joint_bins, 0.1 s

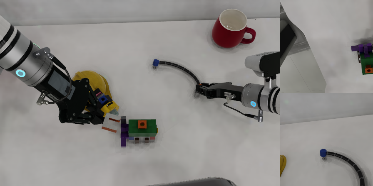R joints 19 98 -109 -52 107 37 -51, 441 -191 39, 53 55 -65, 34 -84 -43, 15. L joints -61 -89 99 53 -94 -104 258, 313 77 237, -31 -54 -78, 93 -36 -13, 9. Camera 98 21 775, 43 -5 -90, -12 -99 0

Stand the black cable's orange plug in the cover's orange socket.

125 119 123 110 121 124 147 21 128 128 128 128 128 128 128 0
